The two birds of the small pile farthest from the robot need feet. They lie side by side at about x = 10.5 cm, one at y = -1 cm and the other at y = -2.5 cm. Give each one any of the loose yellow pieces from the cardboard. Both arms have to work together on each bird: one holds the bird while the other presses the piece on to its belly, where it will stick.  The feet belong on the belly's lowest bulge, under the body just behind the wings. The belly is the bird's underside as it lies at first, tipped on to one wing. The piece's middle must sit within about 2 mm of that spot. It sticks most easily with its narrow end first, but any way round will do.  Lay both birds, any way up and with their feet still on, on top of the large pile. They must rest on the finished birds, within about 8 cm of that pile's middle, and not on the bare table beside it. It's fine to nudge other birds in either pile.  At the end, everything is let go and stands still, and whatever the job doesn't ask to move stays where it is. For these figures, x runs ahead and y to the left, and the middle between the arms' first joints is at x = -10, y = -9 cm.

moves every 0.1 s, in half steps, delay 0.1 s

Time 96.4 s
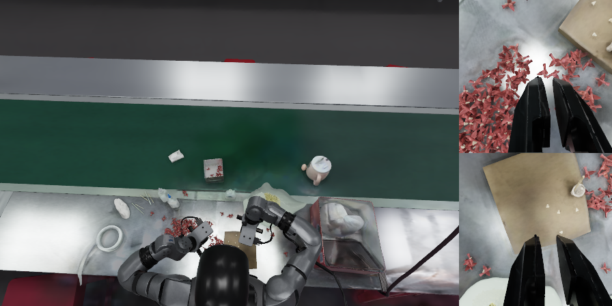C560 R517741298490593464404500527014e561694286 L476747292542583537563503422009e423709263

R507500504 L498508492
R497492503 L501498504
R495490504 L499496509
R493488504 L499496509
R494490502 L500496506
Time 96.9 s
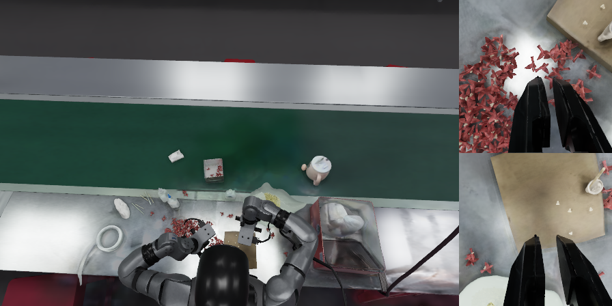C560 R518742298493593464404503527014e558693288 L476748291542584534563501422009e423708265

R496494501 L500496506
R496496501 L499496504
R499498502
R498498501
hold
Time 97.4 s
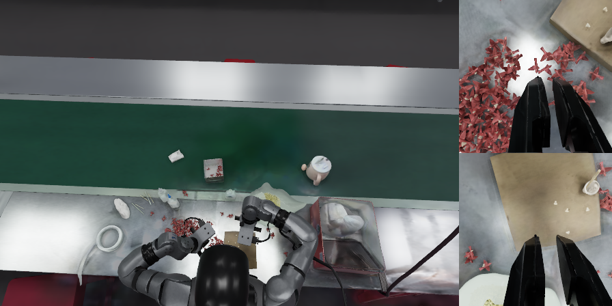C560 R518741298492593465403502526014e558693288 L476748291541584535563502422009e424709265

hold
L503528511502480499500
L505556524503460497500
L506548519501468498500
L497524511502484501500
L497504503
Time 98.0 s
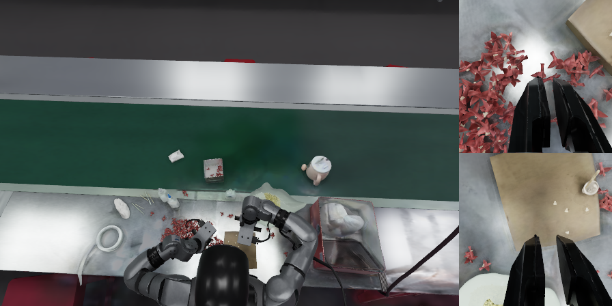C560 R518741298492593465403502526014e558693288 L477755293536583542575501434009e426714262

hold
hold
hold
hold
hold
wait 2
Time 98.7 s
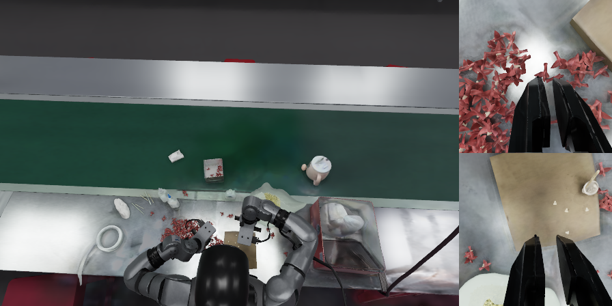C560 R518741298492593465403502526014e558693288 L477755293536583543575502434009e426714262

hold
L502504501
L505508503
L505510503
L503510503
L503510503
L503510503
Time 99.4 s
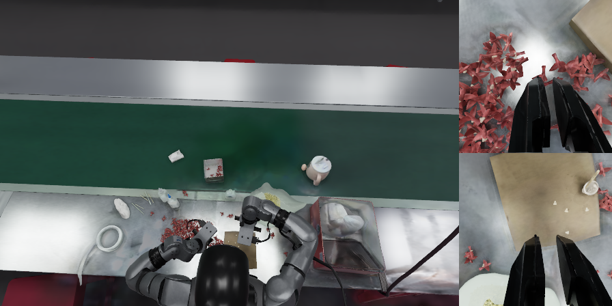C560 R518741298492593465403502526014e558693288 L478756294536583543575502434009e427716262

L501508504
L499504502
hold
hold
hold
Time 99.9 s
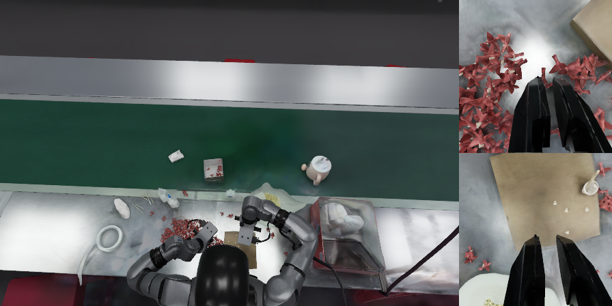C560 R518741298492593465403502526014e558693288 L478757294536583543575502434009e427716262

hold
hold
L499500502501500502491
L499500502500500500491
hold
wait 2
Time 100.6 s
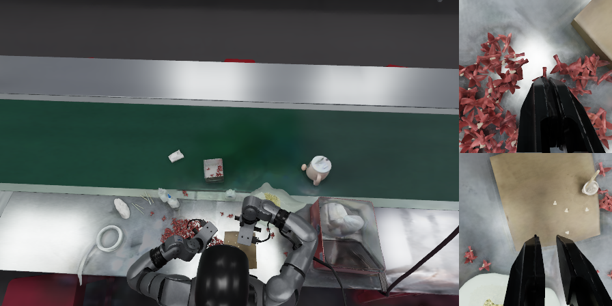C560 R518741298492593465403502526014e558693288 L478757294536583543575502434002e427716261

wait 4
R496506493 L495470516517496493499
R491510484501502502500 L491440532531490484499
R491516476 L490422557548486473499
R492520473501502504500e508486498 L491420574554486465499
R492520475e506480500 L487422575561484467499
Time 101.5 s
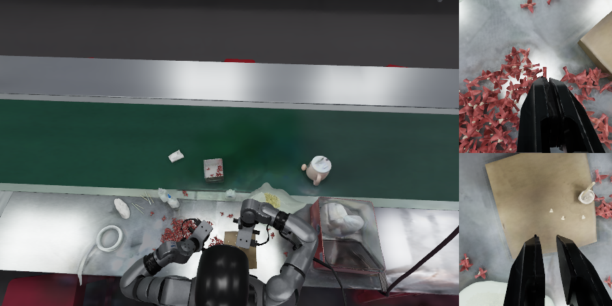C560 R516743295490593466404499526014e558693288 L476750300542569559581502441002e425714254

R494522473500502500500 L488418571568482471499
R490524467497502503500 L492420555570482475499
R492524473 L494424542570482477499
R494528481e498498501 L495430531569482479499
R496530487500502500500e495496504 L498432521567482480499
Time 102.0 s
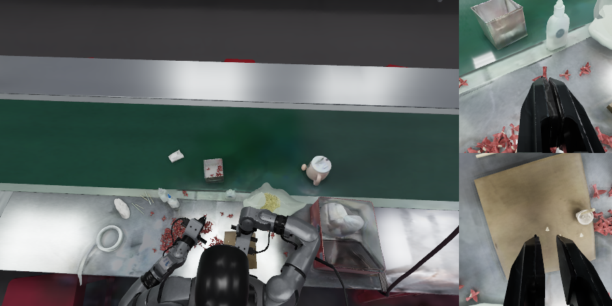C560 R513747291487593466404497528014e559692288 L474739313539525589590509458002e427717240

R498534494 L499434517566482482499
R501536498 L500438513563482481499
R502526501 L502460506540490488499
R504514501 L508478498521498494499
R504506499 L509490495506502498499
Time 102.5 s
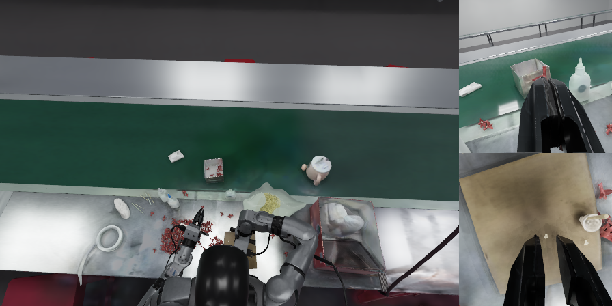C560 R512751291487593467404497528014e558693289 L474730318529488595595513473002e435724235

R503506497 L508492498
R503506497 L508494498
R505506496 L508494498
R503504497 L505494496
L504494499
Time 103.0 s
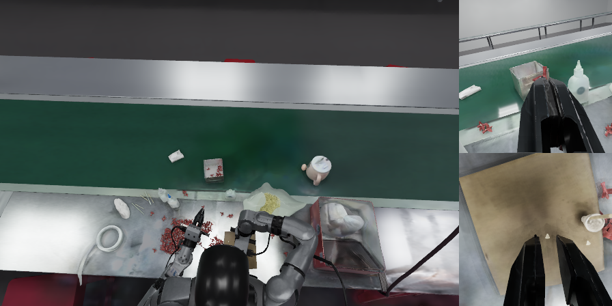C560 R513752290487593466404497528014e558693289 L474729318529487595595512472002e435724235

hold
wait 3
R500502500
R498504501
R499506502
R497508503
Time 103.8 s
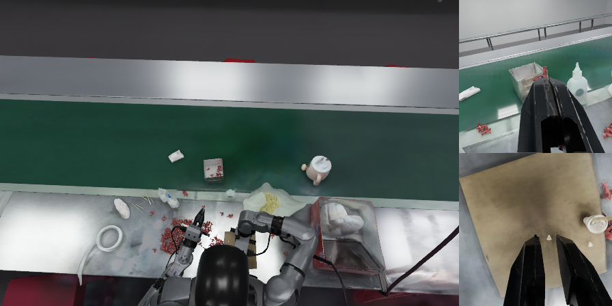C560 R513752290487593466404497528014e558693289 L475729317529487595595512472001e435724235

R497508503
R497508503
R499506502
R501506502
R500504500
